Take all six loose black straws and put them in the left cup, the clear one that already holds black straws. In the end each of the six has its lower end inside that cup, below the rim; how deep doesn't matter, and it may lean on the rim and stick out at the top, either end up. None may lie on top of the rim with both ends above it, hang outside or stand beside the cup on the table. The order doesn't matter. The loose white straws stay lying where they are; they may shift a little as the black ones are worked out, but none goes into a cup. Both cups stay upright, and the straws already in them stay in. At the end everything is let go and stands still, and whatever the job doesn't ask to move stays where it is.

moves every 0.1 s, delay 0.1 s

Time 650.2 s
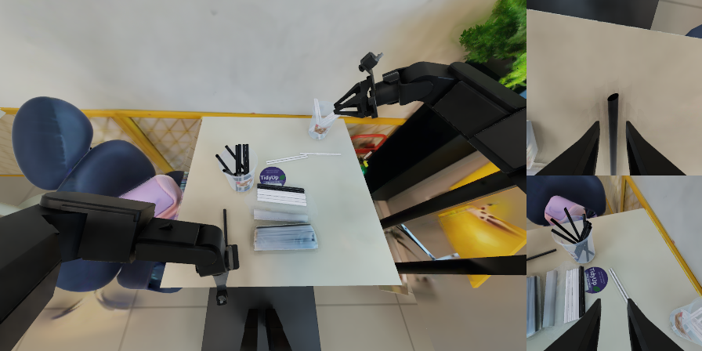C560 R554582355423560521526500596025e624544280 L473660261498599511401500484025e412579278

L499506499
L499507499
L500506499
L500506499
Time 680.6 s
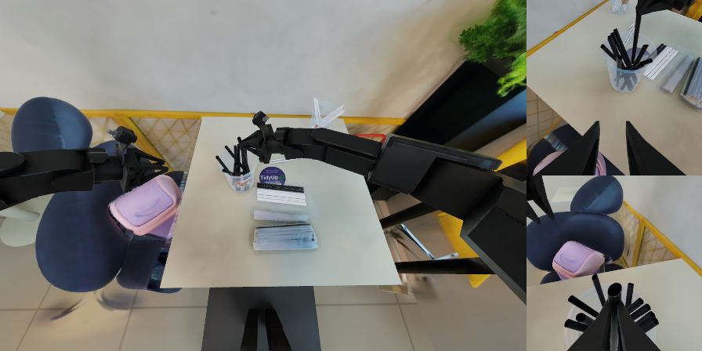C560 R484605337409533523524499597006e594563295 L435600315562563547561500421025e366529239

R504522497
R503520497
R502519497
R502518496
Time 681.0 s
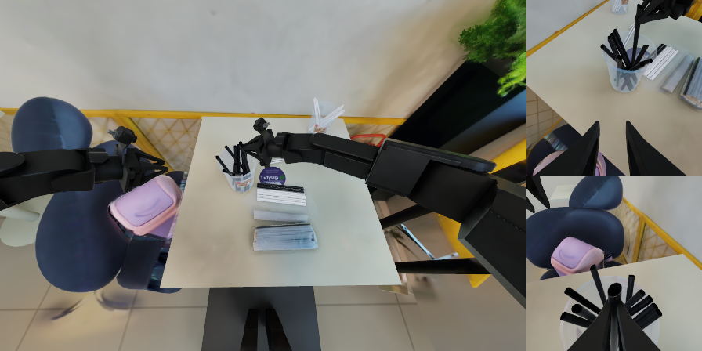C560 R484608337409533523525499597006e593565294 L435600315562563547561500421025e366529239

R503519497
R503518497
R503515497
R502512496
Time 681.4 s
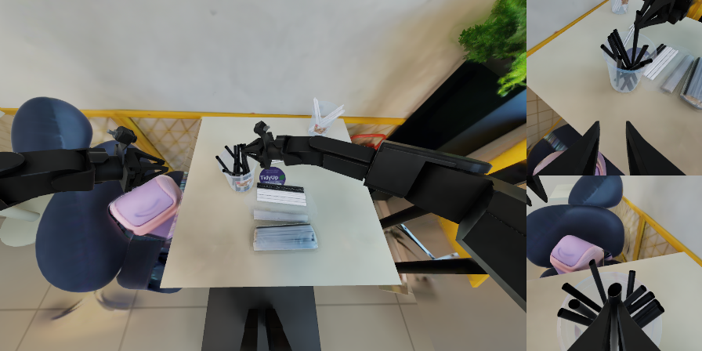C560 R485611337409533524525499597006e593565294 L435600315562563547561500421025e366529239

R502510496
R502510496
R502510496
R502510496
R502509498
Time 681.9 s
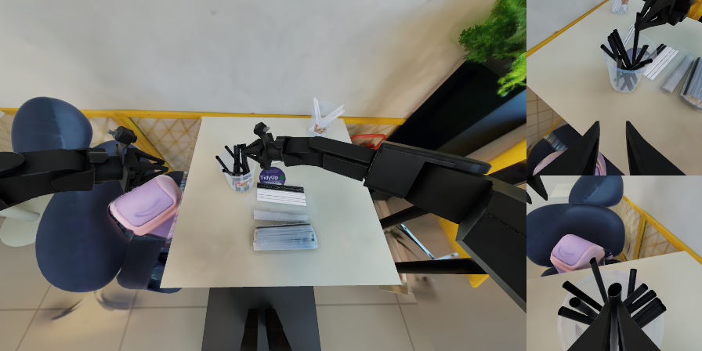C560 R485612336409534523524500597006e592566294 L435600315562563547561500421025e366529239

R501505499
R501502500
hold
hold
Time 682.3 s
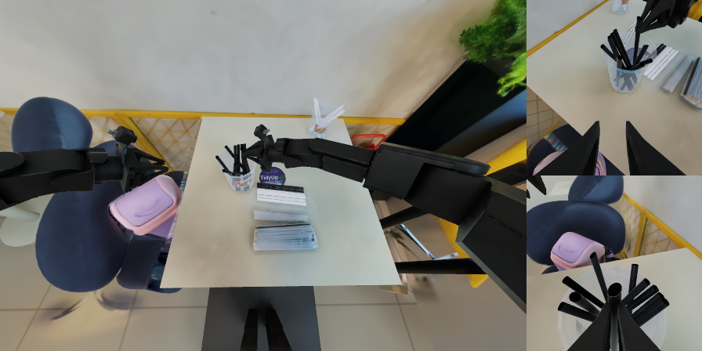C560 R485613336409535523525500597006e592566294 L435600315562563547561500421025e366529239

R500501500500500500514
R500501500500500500513
R500501500500500500510
hold
hold
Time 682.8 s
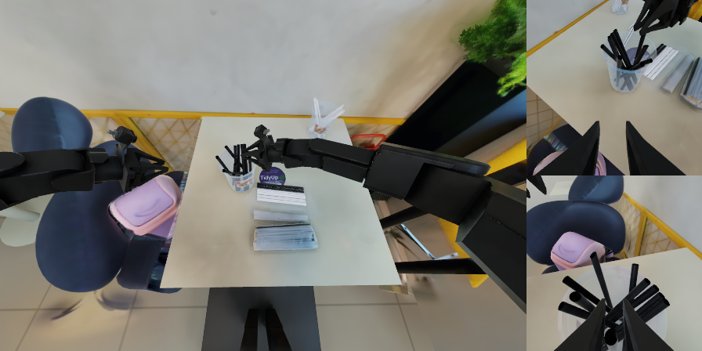C560 R485613336409535523525500597017e592566294 L435600315562563547561500421025e366529239

hold
R505489499
R510479498
R515469496504493499500
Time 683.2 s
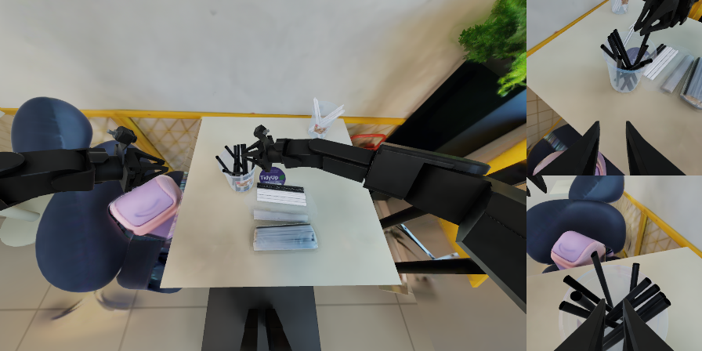C560 R486611333409536519521502598017e595563294 L435600314562563547561500421025e366529239

R522469500508488497500
R522474510511487495509
R518484508511485494509
R516496505509485493506
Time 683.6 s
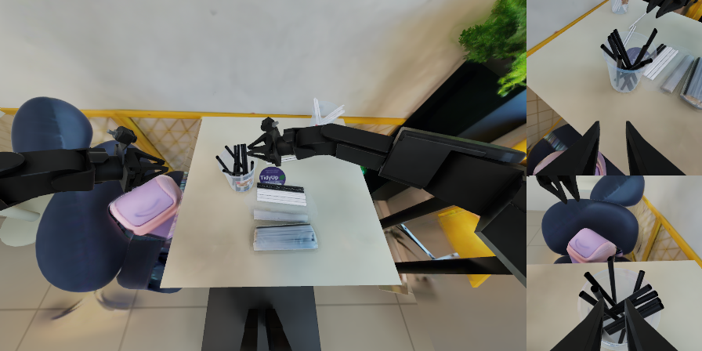C560 R492604331408540503498489599025e598555297 L435600315562563547561500421025e366529239

R517500509509486492500
R515498510510486493500
R513497510510486493500e493481511
R509496507510485493500
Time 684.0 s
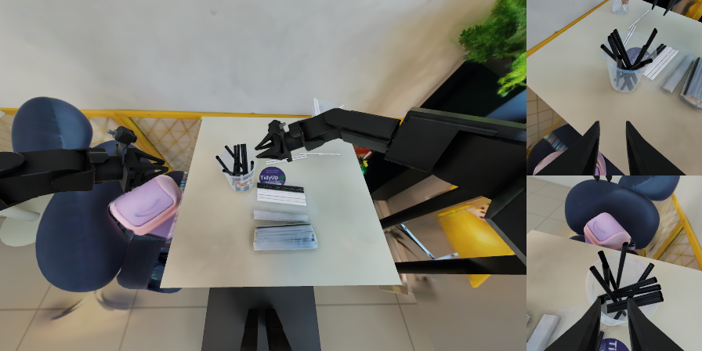C560 R498607331413549490477479595025e596548301 L435600315562563547561500421025e366529239

R507495507509484495500
R509494507510484494500
R510496508510485494500
R510496505509484494500
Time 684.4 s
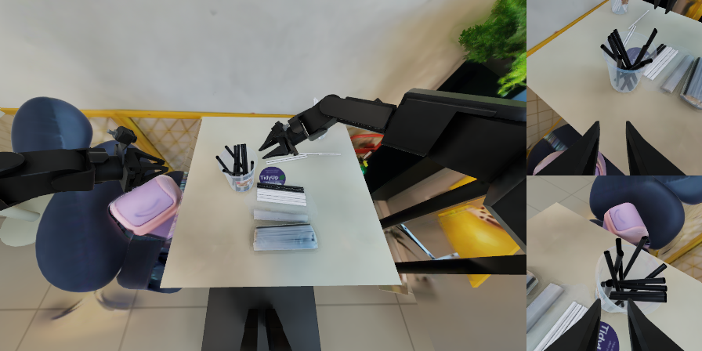C560 R503608331423559475450471582025e592541305 L435600315562563547561500421025e366529239

R509497505509485493500
R508495505510484494500
R509495504510484494500
R509497503510484494500
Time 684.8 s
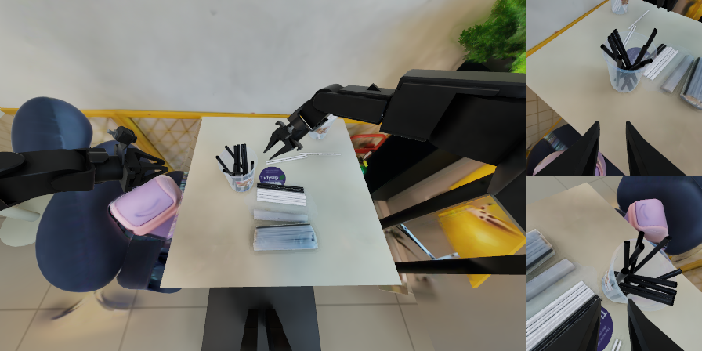C560 R508609331436569466431467564025e587534309 L435600315562563547561500421025e366529239

R508496501509483494500
R507496500509483494500
R506495500510482494500
R508496499509482494500
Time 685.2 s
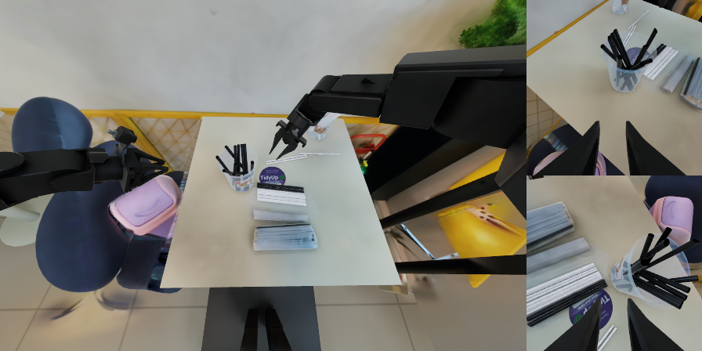C560 R512611331452579462415468542025e583528311 L435600315562563547561500421025e366529239

R508497499509482494500
R508498499510482495500
R508498499509482495500e494488502
R509498498509482495500
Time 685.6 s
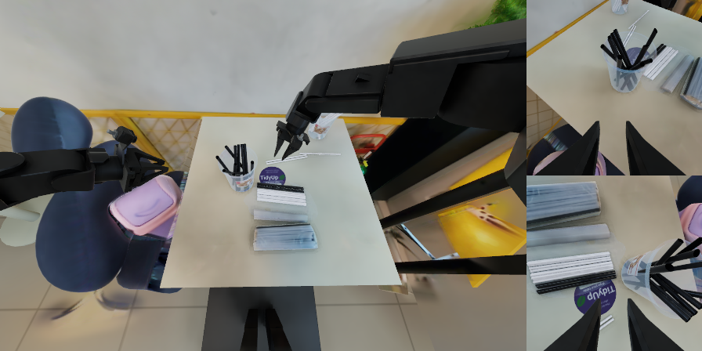C560 R517613331468587463405472515025e579523312 L435600315562563547561500421025e366529239

R506499498509483496500
R508499498509482495500
R508499499509481496500
R509500499509482496500
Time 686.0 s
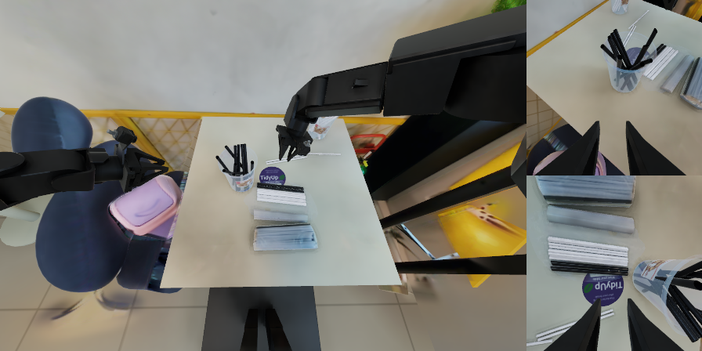C560 R521615331481593467403477491025e578521313 L435600315562563547561500421025e366529239

R509501498509482496500e504499499
R509502498509481497500e507503498
R505505494507483500500
R511509493506484499500
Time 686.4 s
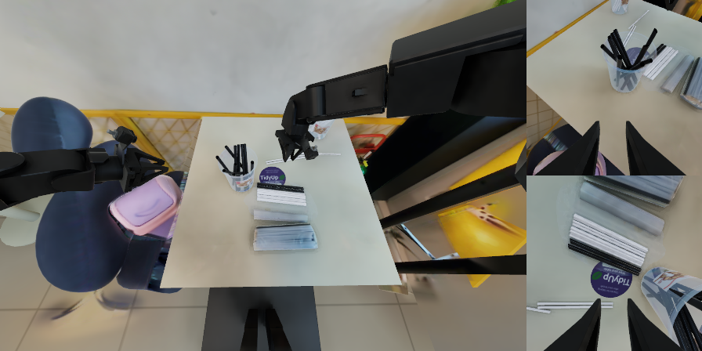C560 R524617331495598478410486459025e578520313 L435600315562563547561500421025e366529239

R516511495507484498500
R517512497508483499500e518511495
R516512497507483500500e522516493
R513517492504486503500
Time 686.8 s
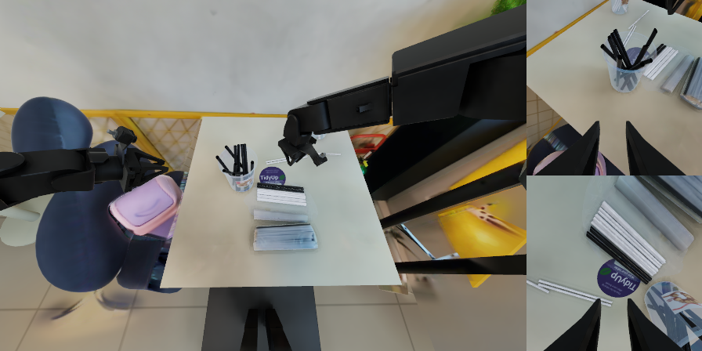C560 R530622332502599490421495439025e580522312 L435600314562563547561500421025e366529239

R512518493506484503500
R513520496506483505500e522519491
R518525495504483505500e528527487
R517530493502487507500
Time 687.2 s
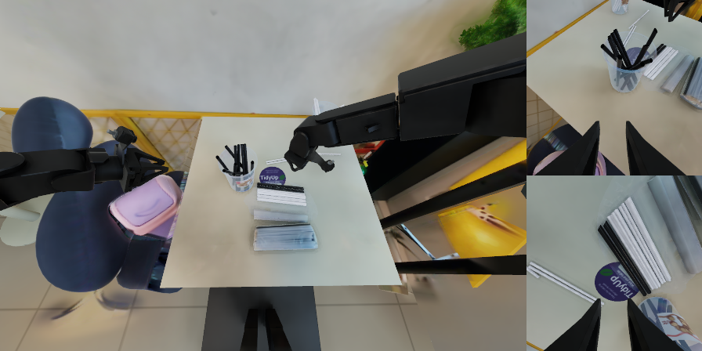C560 R534631329498600497442497418025e586529310 L435600314562563547561500421025e366529239

R515526502505486507500
R516522506506486506500e518519489
R521527504505486505500e520524486
R516532498502488508500
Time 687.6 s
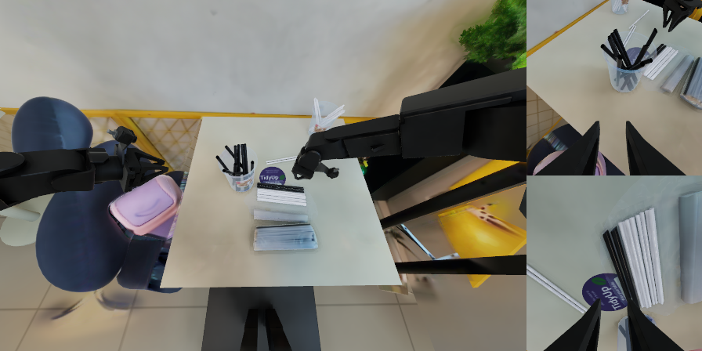C560 R538642328487599503466498406025e592537306 L435600314562563547561500421025e366529239

R511527504503488507500
R508514510503493503500
R509513508502495502500e501511496
R500516501501491504500e498514497
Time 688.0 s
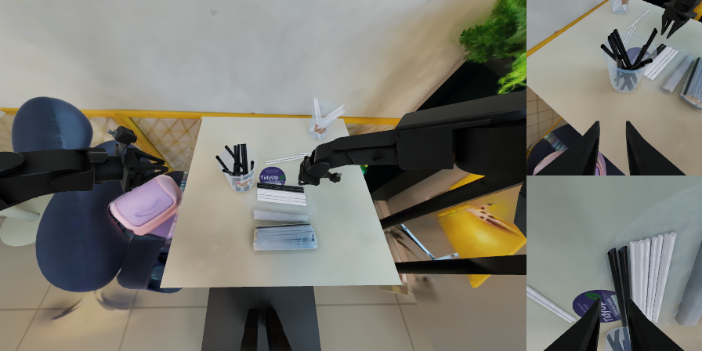C560 R542651329479598503483499401025e593544304 L435600315562563547561500421025e366529239

R498517500500494505500
R498511506501495503500
R499504508502497502500
R499504506
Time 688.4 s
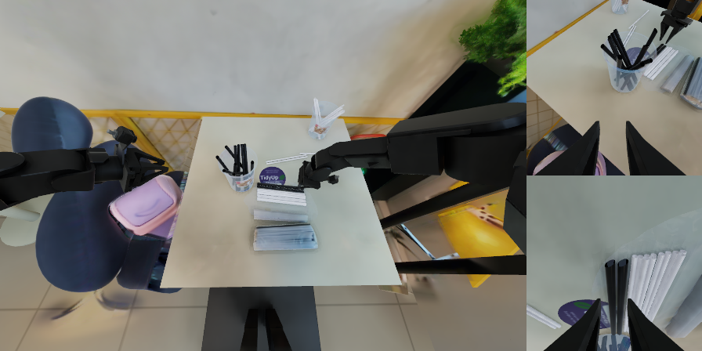C560 R541655330475597503490500401025e592547303 L435600315562563547561500421025e366529239

R500507501
R499508500
R499508500
R499507501
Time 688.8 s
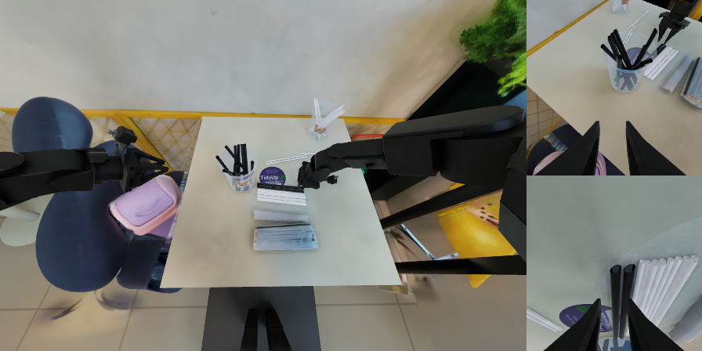C560 R541658330474597503489500401025e591549303 L435600315562563547561500421025e366529239

R500506501
R499503500
hold
hold
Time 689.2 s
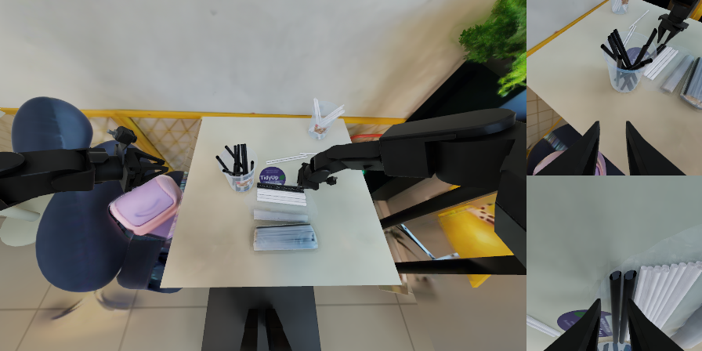C560 R541659330475597503489500401024e590550303 L435600315562563547561500421025e366529239

hold
R499501500500500500491
R498502500500500500491
R499504500500500500494
R500505499
R501504499
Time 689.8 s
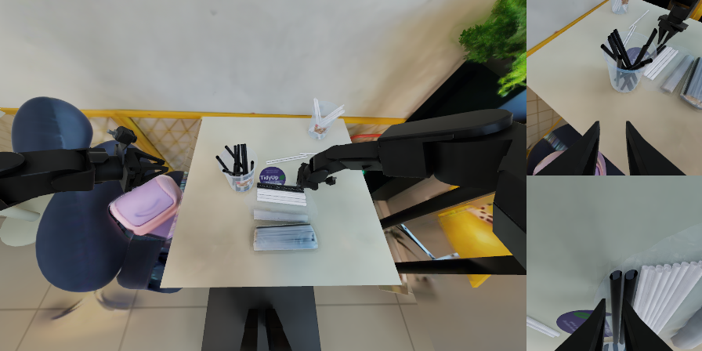C560 R541660330475597503489500401016e589551303 L435600315562563547561500421025e366529239

R500502499
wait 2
R499501500
R500501501
hold
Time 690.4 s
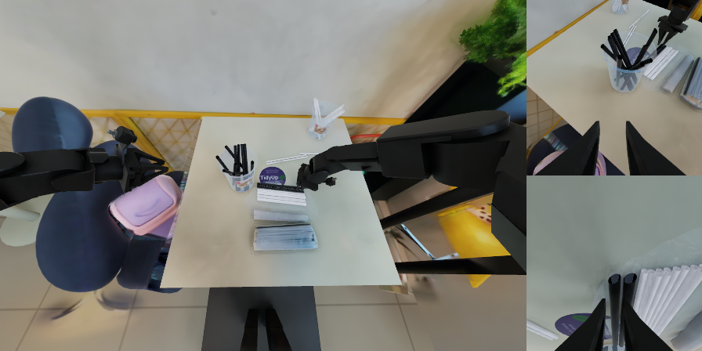C560 R541661330474597503489500401016e589551303 L435600315562563547561500421025e366529239

hold
hold
hold
R500504500
R500506500
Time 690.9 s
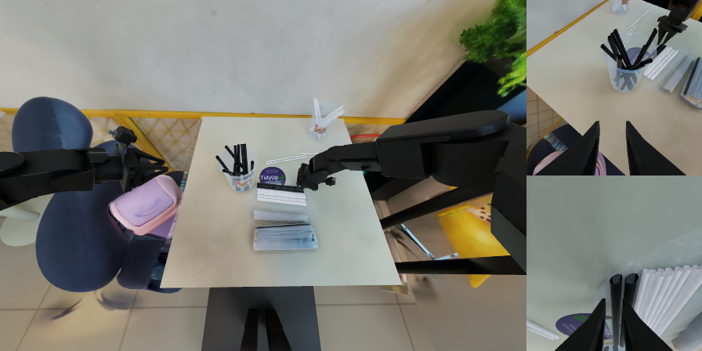C560 R541661330474597503489500401016e589551303 L435600315562563547561500421025e366529239

R500506499
R500504501
R501503503
R501504504
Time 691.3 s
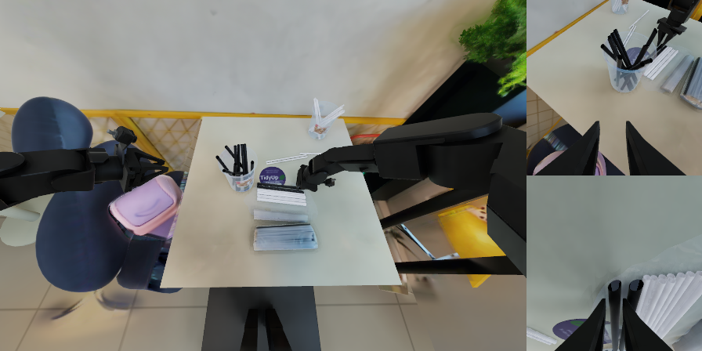C560 R541663330474597503489500401016e588552303 L435600315562563547561500421025e366529239

R501505502
R501504500
R500502500
hold
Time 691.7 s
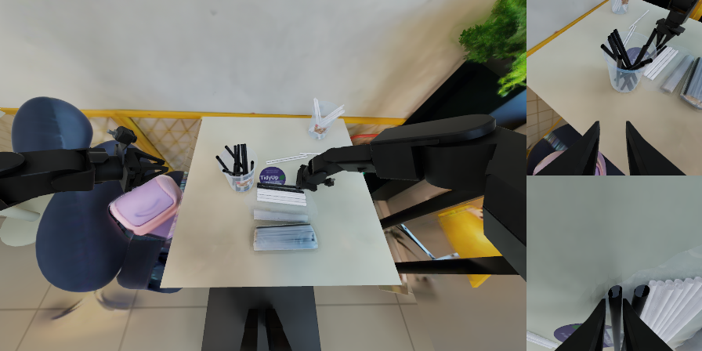C560 R541664331475597503489500401016e587553303 L435600315562563547561500421025e366529239

hold
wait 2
R500500500500500500485
R500500500500500500485
R500500500500500500494
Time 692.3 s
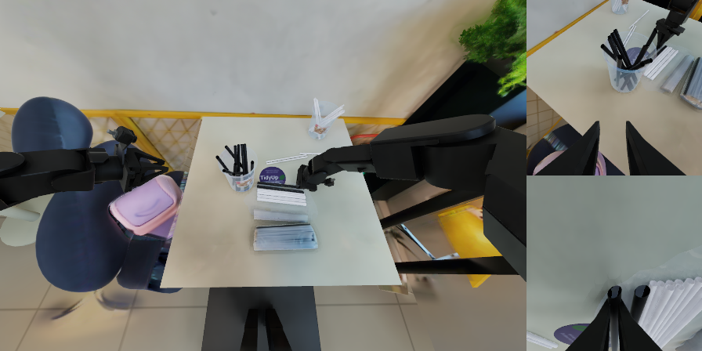C560 R541664331475597503489500401007e587553303 L435600315562563547561500421025e366529239

R500500500500500500494
R500500500500500500494
R507491499
R514482497
R517465497498505500494
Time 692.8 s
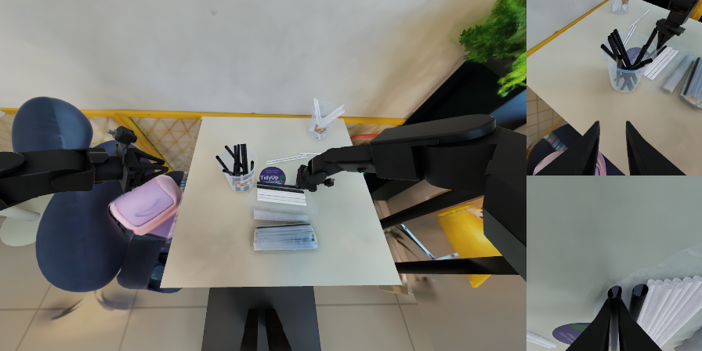C560 R542661328475597501489498401007e591550303 L435600314562563547561500421025e366529239

R522452504498511498494
R508452507498514499494
R492457505496516500494
R487463503495516499494
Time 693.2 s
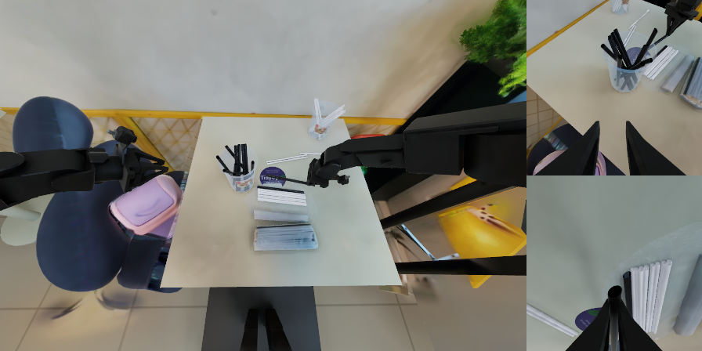C560 R548649328482598498467492406007e599543302 L435601315562563547561500421025e367530239

R486462504496516499494
R489461508497517499494e513488495
R492460508496517499494e514488495
R491462505496518499494
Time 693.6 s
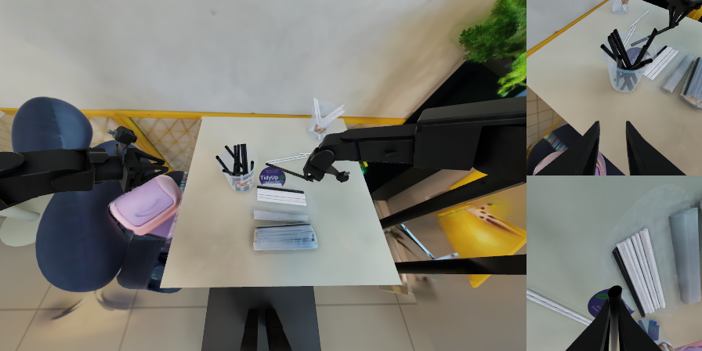C560 R544637328486599495446488416007e602539301 L435600315562563547561500421025e366529239

R491462506497517498494
R489460506496516499494
R490461507496517499494
R490461507497517498494
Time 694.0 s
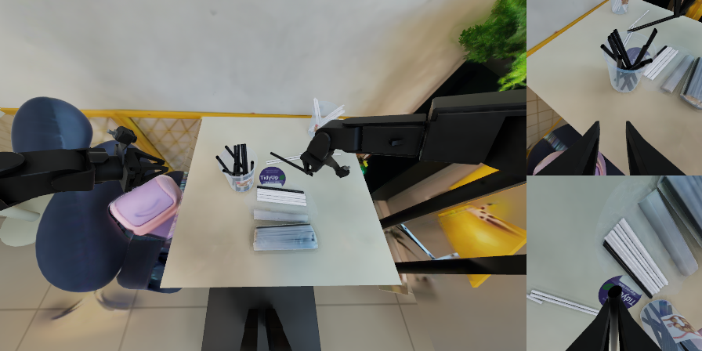C560 R542625329491599489423486438007e603535301 L435600315562563547561500421025e366529239

R489461506497516498494
R487461506496516499494
R484461506496515499494
R483462506496515499494
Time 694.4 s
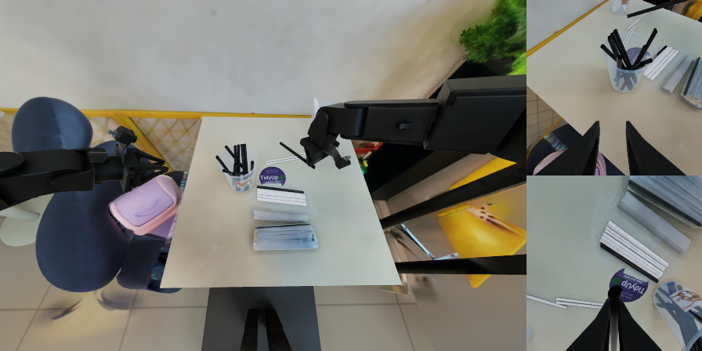C560 R541615329493598483410486459007e602531302 L435600315562563547561500421025e366529239

R483463506496515500494
R483464506495516500494
R483465506494516500494
R482465508495515501494
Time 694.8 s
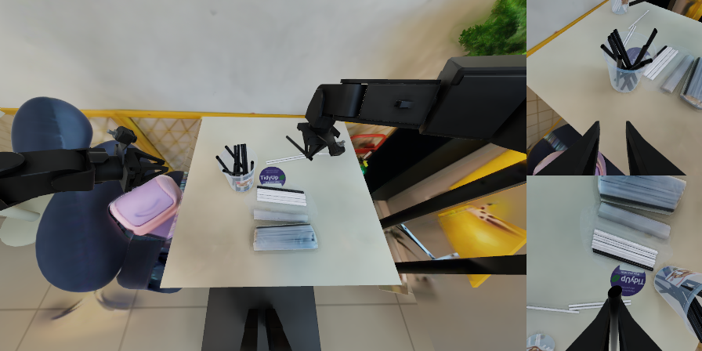C560 R536604329491596474402486484007e599527304 L435600315562563547561500421025e366529239

R483466509495516501494e488479507
R483468510494517502494e487479507
R485469514495516501494
R484473510492517502494
